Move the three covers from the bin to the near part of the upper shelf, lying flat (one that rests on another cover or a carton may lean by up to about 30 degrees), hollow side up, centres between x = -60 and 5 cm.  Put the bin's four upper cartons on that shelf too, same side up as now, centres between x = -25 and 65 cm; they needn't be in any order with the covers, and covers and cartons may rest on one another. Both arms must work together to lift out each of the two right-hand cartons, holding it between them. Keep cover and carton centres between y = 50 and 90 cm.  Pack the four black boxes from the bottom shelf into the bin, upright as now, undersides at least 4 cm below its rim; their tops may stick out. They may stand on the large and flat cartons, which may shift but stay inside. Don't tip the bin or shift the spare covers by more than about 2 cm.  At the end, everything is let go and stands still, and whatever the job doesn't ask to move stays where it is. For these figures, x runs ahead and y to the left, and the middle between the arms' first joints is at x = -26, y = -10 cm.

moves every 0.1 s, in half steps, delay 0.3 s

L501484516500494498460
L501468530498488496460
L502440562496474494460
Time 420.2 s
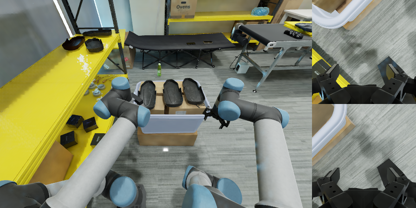C546 R581661361498600499575501433085 L457660366500600501572500431085

L501418588496464490490
L501404622494450488460
L500398648491440484474
L499410674491434482488
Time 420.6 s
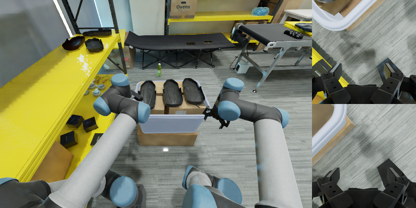C546 R581661361498600499575501433085 L458656370502600501575499434069

L498424692491428480491
L494448708489426480500
L493468718489424480500
L490484715489428480500
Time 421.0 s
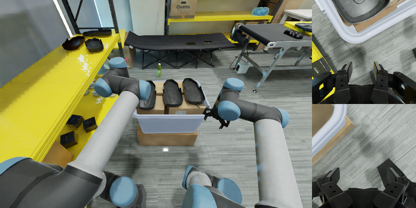C546 R581661361498600499575501433085 L458644386508600499588493453038

L490494705489430482500
L491500672491442484500
L492504644493450486500
L494506598496466490500
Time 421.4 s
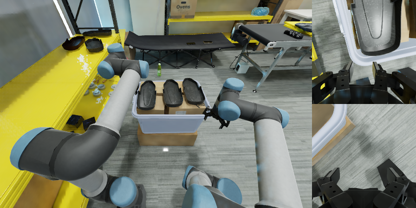C546 R581661361498600499575501433085 L458638412516599499597484483036

L496506562496480494500
L497504534498488498500
L499504516
L498504506
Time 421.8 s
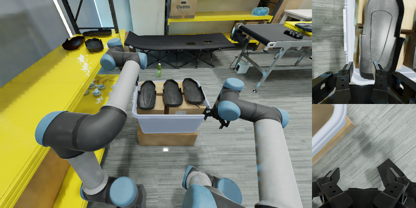C546 R581661361498600499575501433085 L457638429522598501598478503036

L498504502
hold
hold
hold
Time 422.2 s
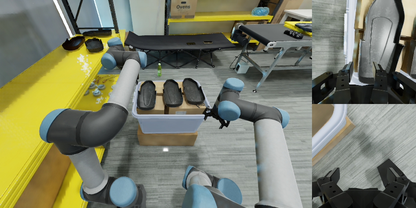C546 R581661361498600499575501433085 L457638433523597501597477508036

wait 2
L502520504500504500500
L506540510500508500500
L511578520500516500500
L515610527500522500500
L519626529500522498500
L523634527500522498500
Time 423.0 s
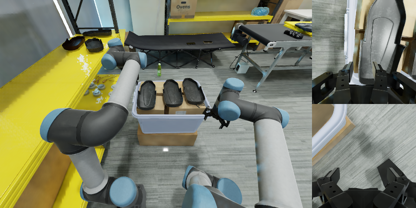C546 R581661361498600499575501433085 L457640433522597501597478508036

L525624519498516498500
L525612513498512500500
L524600505498508500500
L522590501
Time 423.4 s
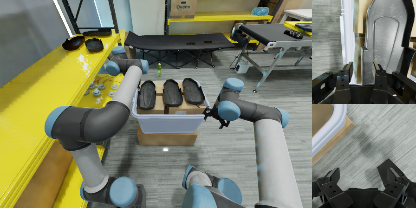C546 R581661361498600499575501433085 L458652437522597499597478500036

L518566499500504500464
L512544498500502500464
L508526498500502500464
L506516498
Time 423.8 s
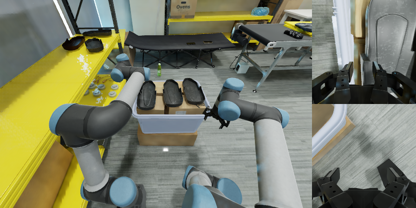C546 R581661361498600499575501433085 L461666439523597498597477495036

L506510498500500500473
L504506498500500500487
L504504498500500500490
L504502498500500500491
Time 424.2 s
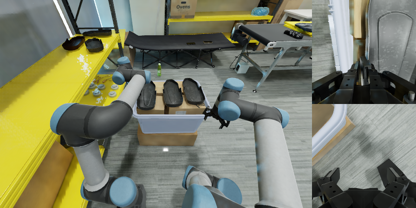C546 R581661361498600499575501433085 L461670439523597498597477495011

L502500500500500500491
L502500500498500500491
hold
hold
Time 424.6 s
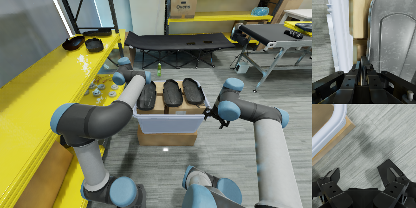C546 R581661361498600499575501433085 L462671438523597498597477495008

hold
hold
hold
hold
hold
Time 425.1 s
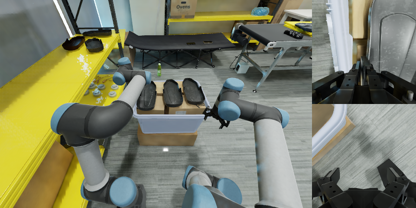C546 R581661361498600499575501433085 L462671438522597497597477495008

hold
L498474500
L496450500
L490406494500496500491
L484366491502494500491
L465326467502478500491
L448298446502464500491
L431280423502450500491
L418272405502438500491
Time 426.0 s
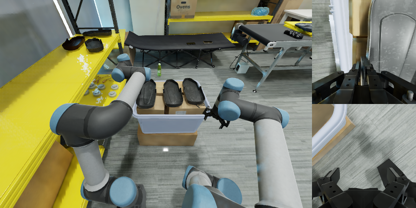C546 R581661361498600499575501433085 L461663438522597497597478496009

L408276390502430500491
L401282380502426500491
L393302368502422500491
L384318360502420500491
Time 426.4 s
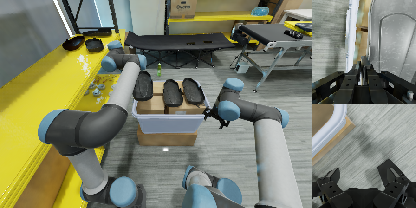C546 R581661361498600499575501433085 L454639430522597501597478514009

L374344349502418500491
L368362339504416500491
L357386329504414500491
L351406322504412500491
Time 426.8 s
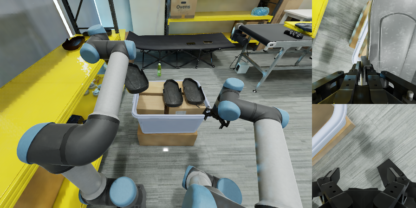C546 R581661361498600499575501433085 L442616416521598507587478543009

L343428312502410500491
L338444306502408500491
L334458300500408500491
L332466296500406500491
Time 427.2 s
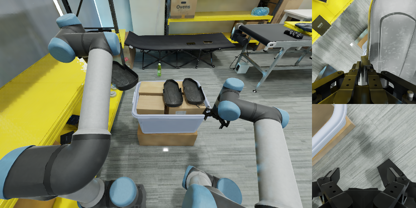C546 R581661361498600499575501433085 L428603399517598514570478568009

L330470295500406500491
L330474295500406500491
L330476293502406500491
L330478293502408502491
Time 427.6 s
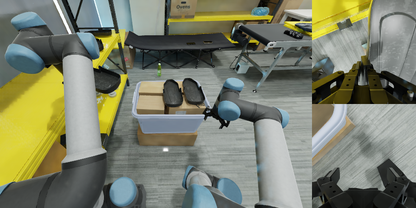C546 R581661361498600499575501433085 L405597374510598520536478591009

L330482293502408502491
L332484292500408502491
L332486292500410500491
L332488292500410500491
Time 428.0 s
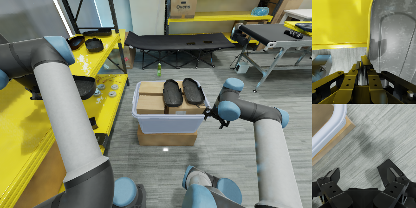C546 R581661361498600499575501433085 L384595350501597522499478597009

L330490293500410500491
L330494295500410502491
L328496295500412502491
L328500295500412502491
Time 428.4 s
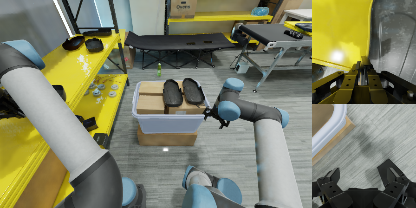C546 R581661361498600499575501433085 L363594326493598521463478590009

L328502295502414502491
L328506293502414502491
L328508293500414502491
L328508293500414502491
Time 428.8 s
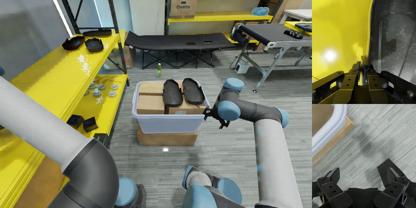C546 R581661361498600499575501433085 L342595303486598516433479571009

L334510298500416502491
L338510304500420502491
L361516331500430502491
L380522355500442502491
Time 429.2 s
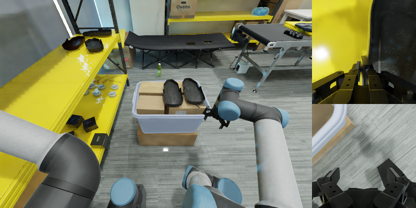C546 R581661361498600499575501433085 L321596279481598511412479543009

L410534389500456502491
L431542419500468502491
L452548444500478502491
L464552461500484502491
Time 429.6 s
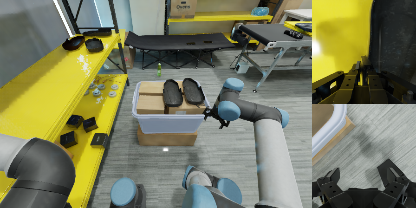C546 R581661361498600499575501433085 L304599258479598504404478515009

L475558475500490502491
L481562485500494502491
L490546490500496500527
L496528492500498502527
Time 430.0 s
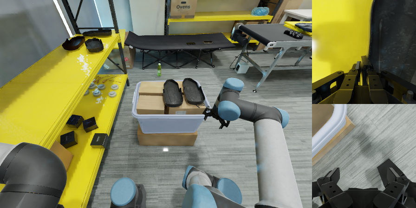C546 R581661361498600499575501433085 L296605251478598502403478505009

L500510494500498502527
L504500494500498502528
L504496494500500502522
L504492494500500500508
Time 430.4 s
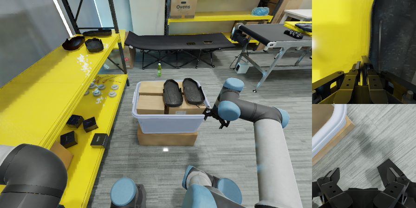C546 R581661361498600499575501433085 L294612250478598502402478503011

L504492496
L504492496
L502494498
hold
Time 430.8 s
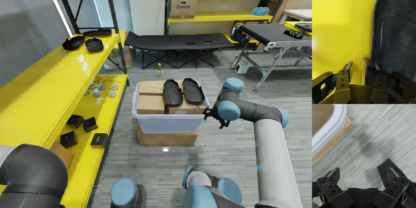C546 R581661361498600499575501433085 L294613250478598502403478503036

hold
hold
hold
L498504502
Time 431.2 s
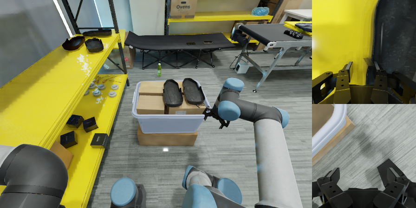C546 R581661361498600499575501433085 L295612249478598502403478503036

L498504502
L498504502
L498504502
L498504502
hold
L504480500
L510456500
L528416507500502500500
L543384516500506502500
L574388553500518502500
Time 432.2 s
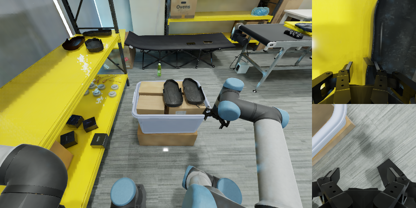C546 R581661361498600499575501433085 L295611249478598502403478503036

L601402586500532502500
L629430625500544500500
L650450652500554500500
L663468670500562500500
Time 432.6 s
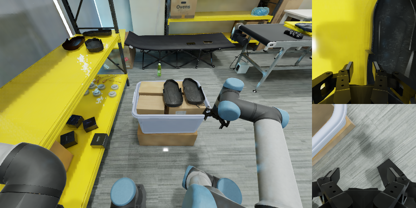C546 R581661361498600499575501433085 L299600252478598502403478506036

L669480678500564500500
L673486681500568500500
L675490681500568502500
L675494681500570502500
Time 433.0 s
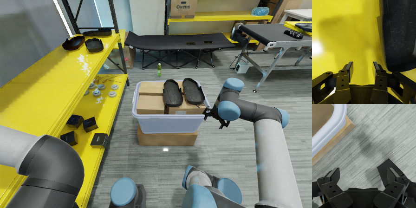C546 R581661361498600499575501433085 L313594266479598506405478522036

L677496681500570502500
L679498679500570500500
L679500677500572500500
L681502675500572500500
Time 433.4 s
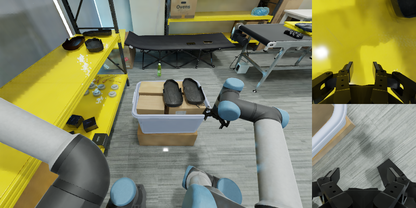C546 R581661361498600499575501433085 L335592292482597513417478551036

L681504673500574500500
L683508673500576500500
L683510671500576500500
L685512669500578500500
